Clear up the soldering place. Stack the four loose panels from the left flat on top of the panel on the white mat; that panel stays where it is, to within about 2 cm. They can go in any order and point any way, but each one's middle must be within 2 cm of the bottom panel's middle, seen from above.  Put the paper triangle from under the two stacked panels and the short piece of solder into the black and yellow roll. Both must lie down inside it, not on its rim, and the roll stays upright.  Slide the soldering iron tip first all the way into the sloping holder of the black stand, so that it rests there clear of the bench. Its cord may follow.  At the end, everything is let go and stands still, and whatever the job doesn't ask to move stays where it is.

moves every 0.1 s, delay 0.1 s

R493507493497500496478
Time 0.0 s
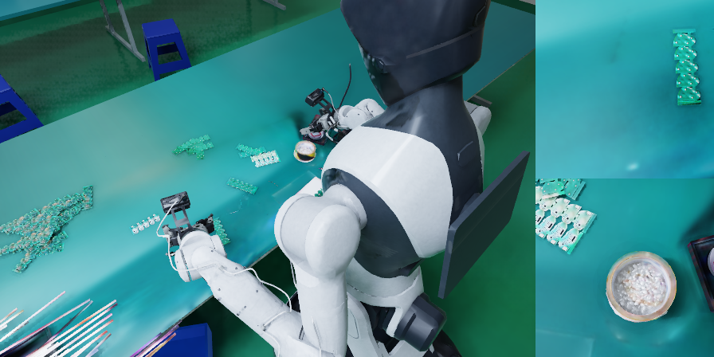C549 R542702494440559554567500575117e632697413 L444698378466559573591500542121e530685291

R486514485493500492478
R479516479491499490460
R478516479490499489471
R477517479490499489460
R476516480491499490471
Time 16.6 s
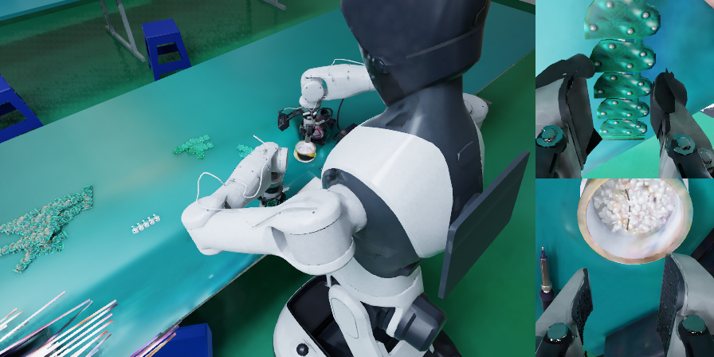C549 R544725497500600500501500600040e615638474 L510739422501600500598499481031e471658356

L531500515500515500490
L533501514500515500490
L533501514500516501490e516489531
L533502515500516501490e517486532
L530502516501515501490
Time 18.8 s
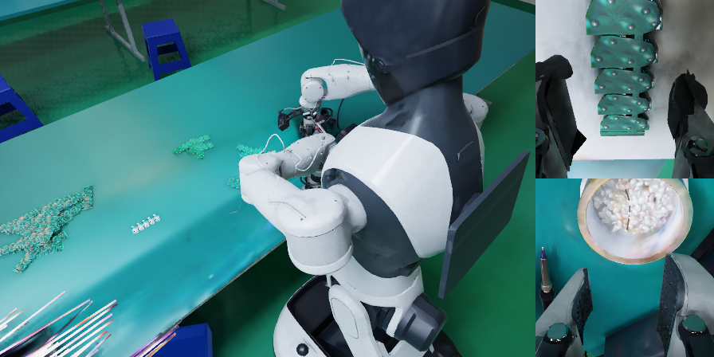C549 R544725497500600500501500600040e615638474 L548744436500600499573499431052e497653384

L500455504e486471507
L499463504e489471507
L496480503
L496493502
L498498501
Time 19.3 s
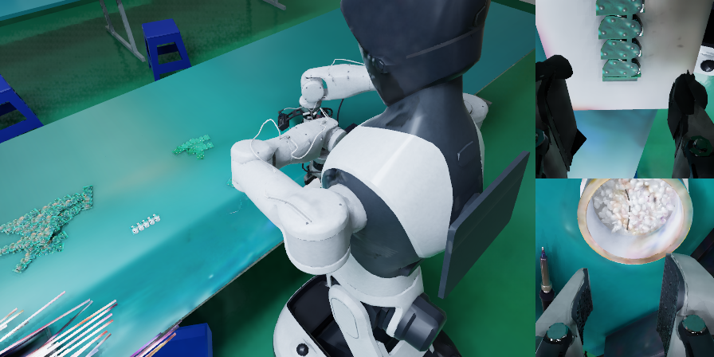C549 R544725497500600500501500600040e615638474 L548730437501600500573499431052e493645386

L498499501
L498499501
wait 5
L489500503500506500500
L477500505500513501500
L467501508500516502500
L465502509500517503500e490482500
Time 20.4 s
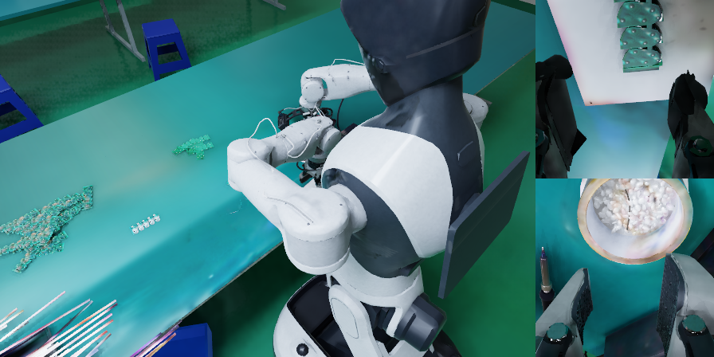C549 R544725497500600500501500600040e615638474 L539730439499600499558500419052e490641385

L464502509500516503500e491481500
L462502509500517503500
L463503509500517503500
L464503508500517503500
L465503508500517502500
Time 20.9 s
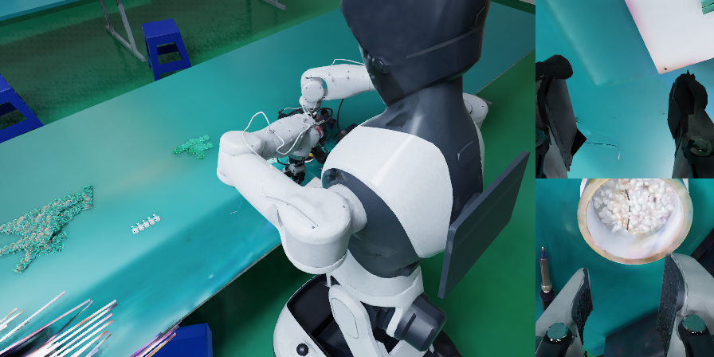C549 R544725497500600500501500600040e615638474 L524731444495600500532502405052e486636384

L464503508499516502500
L464504508499516503500
L464504508500517503500
L465505507500517502500
L465505506499516502500
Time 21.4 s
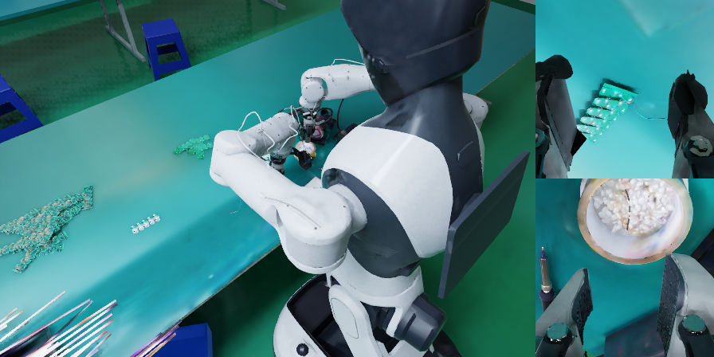C549 R544725497500600500501500600040e615638474 L506733449492600503500503400052e483634383

L466506506499516502500e501486504
L467507505499516502500e505479508
L462503507499517504500
L466504506499515503500
L478504503499509502500
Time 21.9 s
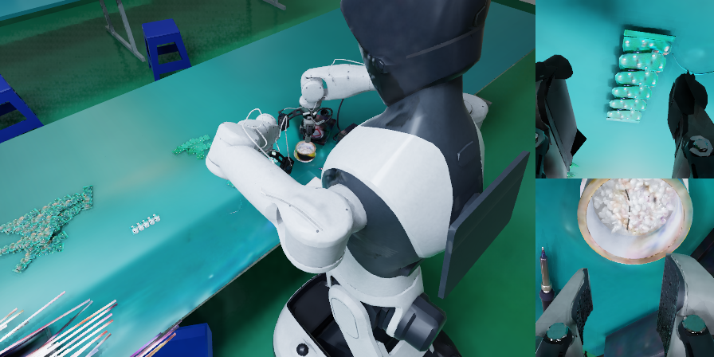C549 R544725497500600500501500600040e615638474 L489736452490599504469501405052e484629384

L483503503500507502500e510489508
L485503504500508501500e511488509
L481501503500508503500
L484501502500506503500
L491502502499505501500
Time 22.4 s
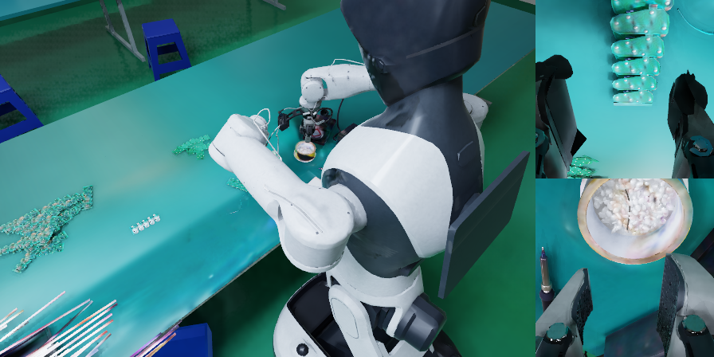C549 R544725497500600500501500600040e615638474 L482737454488599506458501409052e487626386

L493502502499504501500
L495501501e507496504
L497503499500502500500e506495504
L494501501500503501500
L493501500500503501500
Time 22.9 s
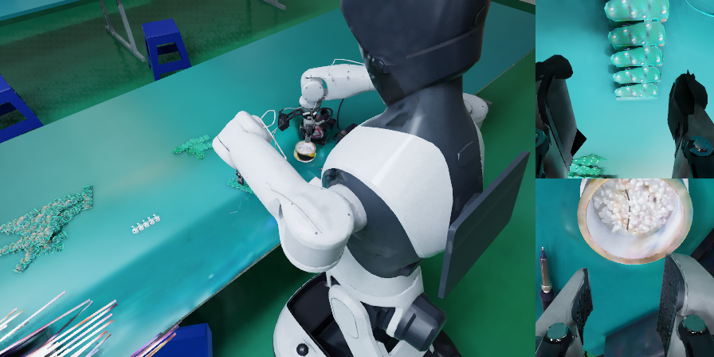C549 R544725497500600500501500600040e615638474 L479737454488599506454500411052e489625387

L495501501500503501500
L497501500
hold
hold
hold
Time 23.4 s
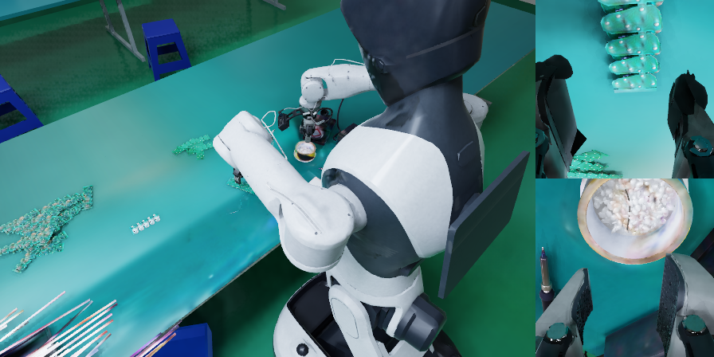C549 R544725497500600500501500600040e615638474 L478737455487599507452500412052e489627388

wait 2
L496515498500497500500
L492525498500495500500
L493527496499495499500
L497517498500497499500
L499510499
L500506500
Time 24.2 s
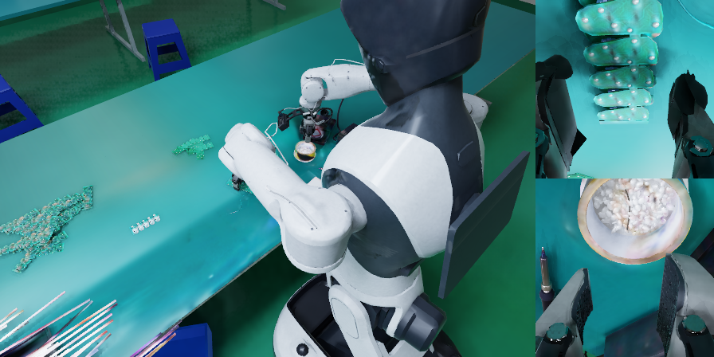C549 R544725497500600500501500600040e615638474 L475746454488599506457500410052e491635388

L500504500
L500502500500500500471
L500501500499500500471
L500501500499500500481
L500500500500500501489
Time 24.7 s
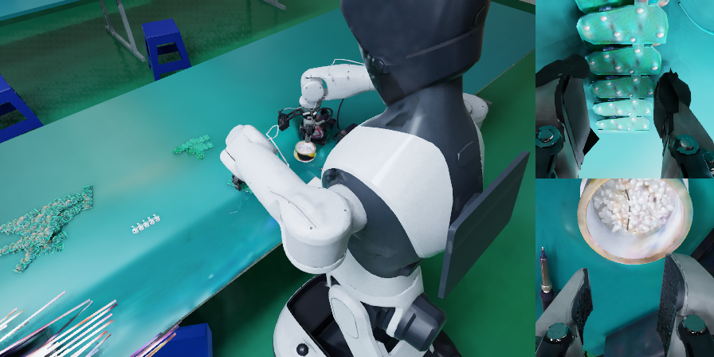C549 R544725497500600500501500600040e615638474 L476747454487599506457500410035e491636388

L500500499500500501489
L500500499500500500489
L500485499
L500470500
L498475503
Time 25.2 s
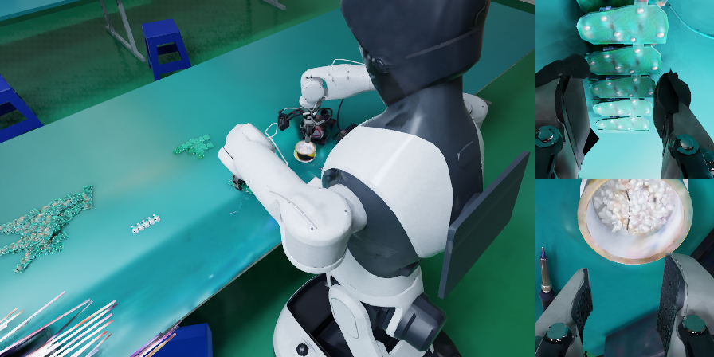C549 R544725497500600500501500600040e615638474 L476743453488599505457499410035e490633387

L498489503
hold
hold
hold
hold
hold
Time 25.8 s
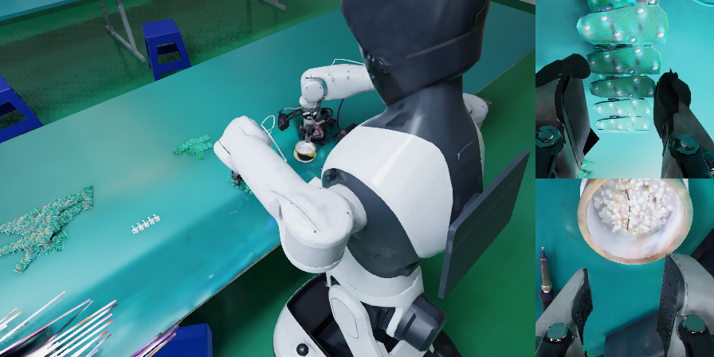C549 R544725497500600500501500600040e615638474 L475740454487599506457500410035e489629387

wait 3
L512499497500493500490
L525498493500487500490
L536498491500486499490
L538498491500486499490
L538498491500486499490e505493503
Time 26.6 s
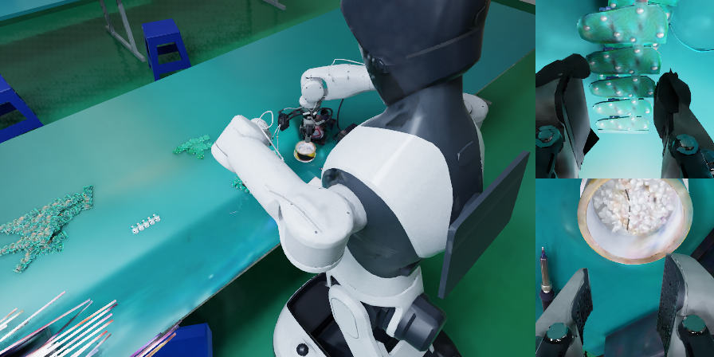C549 R544725497500600500501500600040e615638474 L486739451485599503478500403035e488627387

L539499490500486499490e508492506
L534498490500487501490
L536498491500486500490
L537499491500485499490
L537499491500484500490
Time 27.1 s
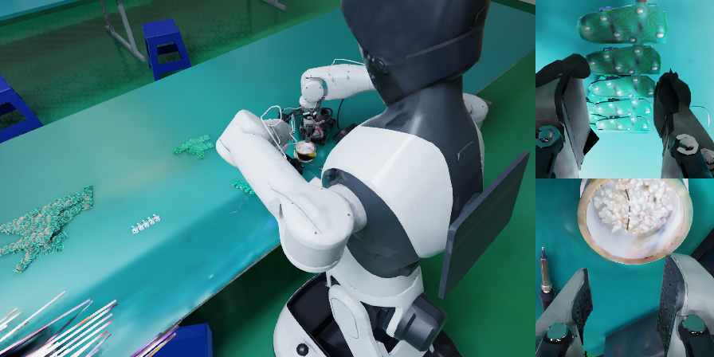C549 R544725497500600500501500600040e615638474 L506738445486599498510500401035e491626389

L536500491500483500490
L538501491500483500490
L537502490500482500490e505516501
L538503490500482499490e503520500
L540505489500481497490
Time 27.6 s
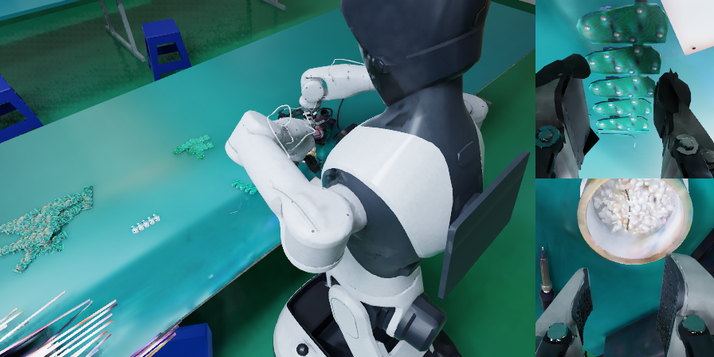C549 R544725497500600500501500600040e615638474 L523738440487599494543500410035e496630391

L538505489500481499490
L538505489499482499490
L538505489499483499490e511521501
L535511491500484500490e512525499
L536518490500485498490
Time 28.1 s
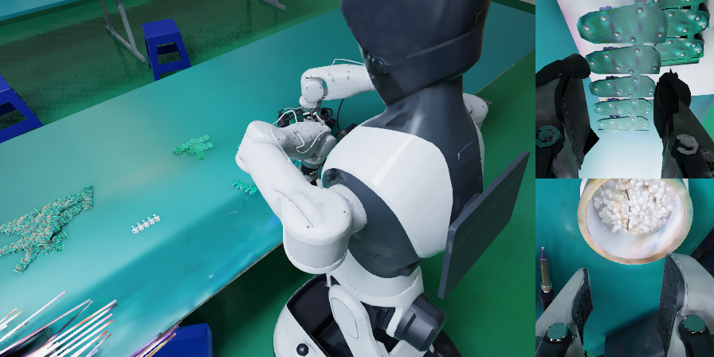C549 R544725497500600500501500600040e615638474 L540742436490599491569500428035e501637391

L526516492500490499490
L512510496500496499490
L504507499
L500505499500500500519
L500503499499500501519
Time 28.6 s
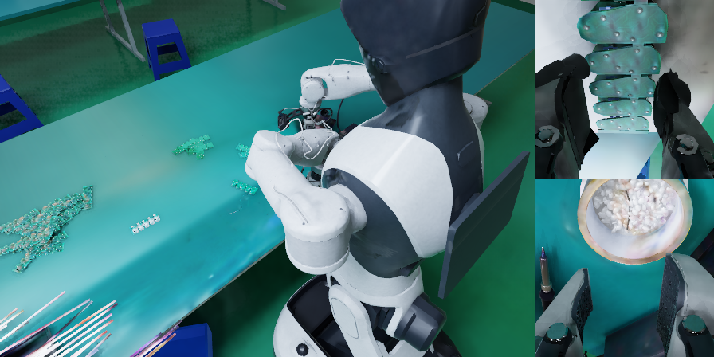C549 R544725497500600500501500600040e615638474 L545745434491599490574500432044e504642391

L501502499500500500514
L502502499
hold
hold
hold
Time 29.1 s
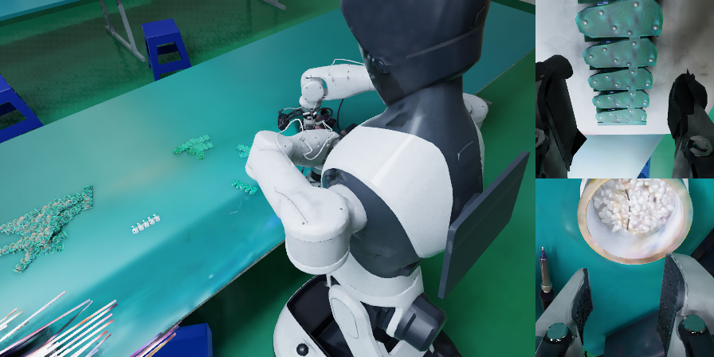C549 R544725497500600500501500600040e615638474 L545745434491599490574499432052e503641391

L500480500
L500460500
L500456503e486479500
L500463503e489483500
L501480501
L500492502
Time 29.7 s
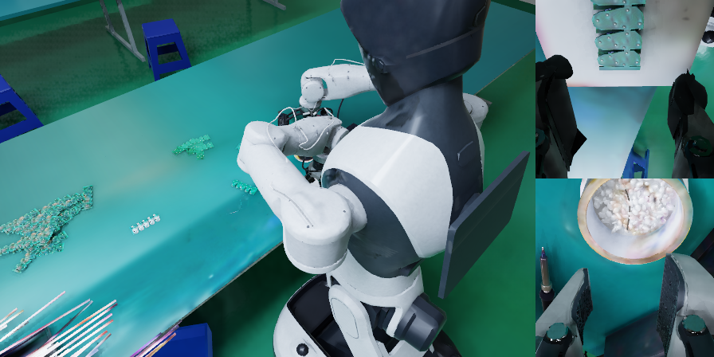C549 R544725497500600500501500600040e615638474 L545730434491599490574500432052e499636391

hold
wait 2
L499511500
L499524500
L500531499
L501528498
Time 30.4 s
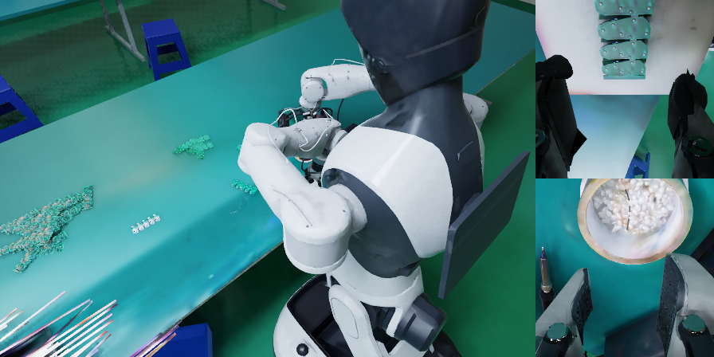C549 R544725497500600500501500600040e615638474 L545737434491599490574500433052e500638391

L501523499
L501519499
L501515499
L501511498
L501508499
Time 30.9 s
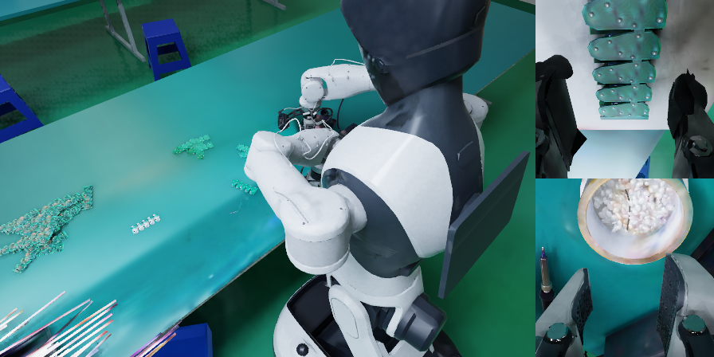C549 R544725497500600500501500600040e615638474 L545745434491599490574500433052e503643391

L501506499
L501505499
L501504499499500500471
L502502500499500500471
L501501499500500500481
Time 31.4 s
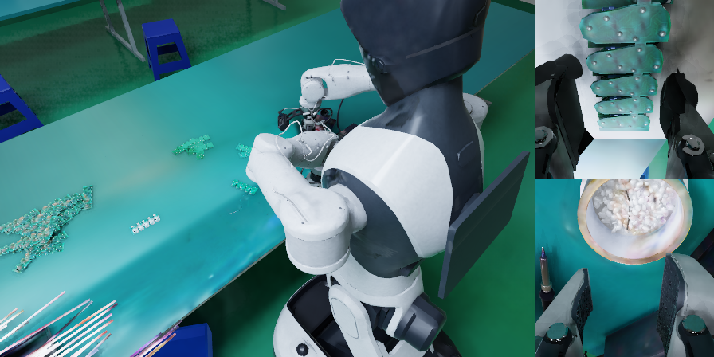C549 R544725497500600500501500600040e615638474 L545747434491599489574500433035e504644391

L501501499500501500489
L500501499500501500489
L500500500500500500489
L500494500
L500488500
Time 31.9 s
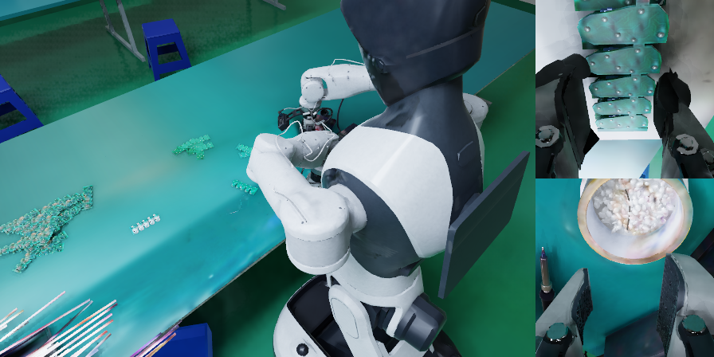C549 R544725497500600500501500600040e615638474 L545746434491599489574500433035e504644391

L500490501e495499499
L500496501e497503498
hold
hold
hold
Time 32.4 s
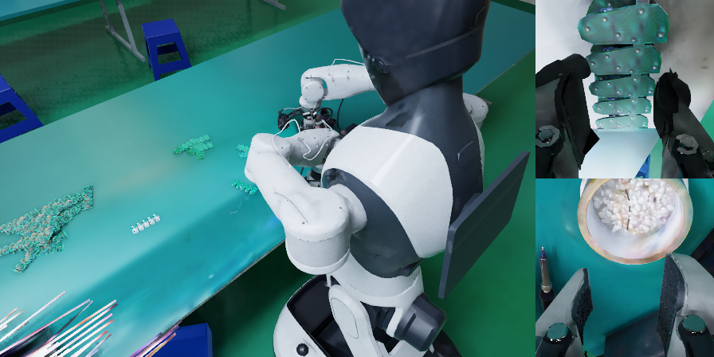C549 R544725497500600500501500600040e615638474 L545744434491599490574500433035e505645391

hold
L508503506
L515506512
L512506508
L504506502
L499504500500500500519
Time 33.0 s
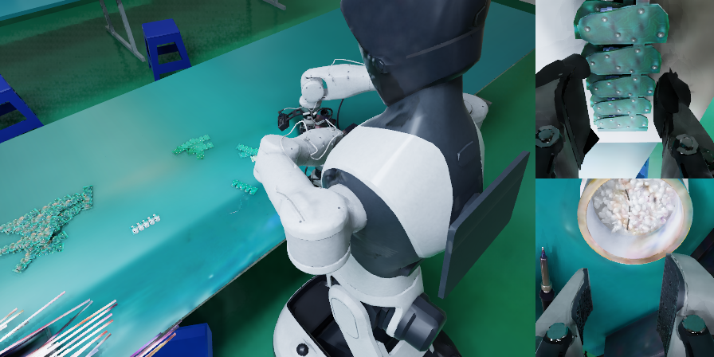C549 R544725497500600500501500600040e615638474 L548746437491599489574500433035e509646391

L501501500500501500519
L500500500500501500514
hold
hold
hold
